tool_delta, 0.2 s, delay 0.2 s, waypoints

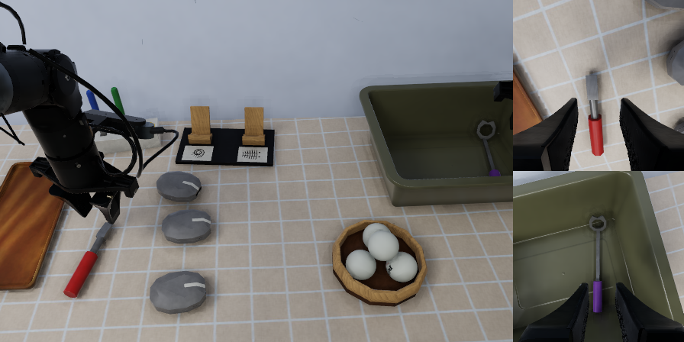R 388 399 485, 8 91 40, 98 0 -19, 27. L -231 464 381, 0 100 2, 96 0 -28, 37. Camera 525, -2 71 70, 100 2 0

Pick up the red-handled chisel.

R500500500500499500502 L497493508501500492499
